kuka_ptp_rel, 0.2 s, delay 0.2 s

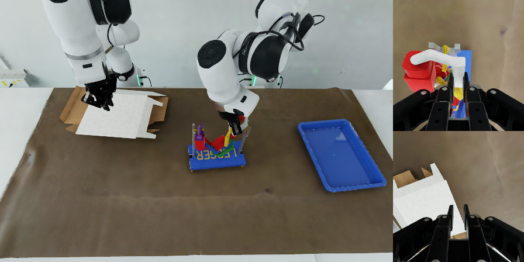R joints 19 -1 -8 -94 -1 94 -53, 546 -302 321, 0 0 -100, 90 -43 0, 18. L joints -25 34 -22 -58 26 75 -135, 581 117 235, -6 33 -94, 99 13 -2, 14. Camera 1041 -46 876, -58 3 -82, 2 100 2

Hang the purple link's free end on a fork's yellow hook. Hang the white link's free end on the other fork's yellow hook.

R: PTP_REL {A1 -0.05, A2 0.01, A3 0.04, A4 0.03, A5 0.00, A6 -0.01, A7 0.01}
R: GRIP(18.0)
L: PTP_REL {A1 -0.18, A2 0.14, A3 0.11, A4 0.20, A5 0.09, A6 -0.13, A7 0.01}
L: GRIP(0.0)
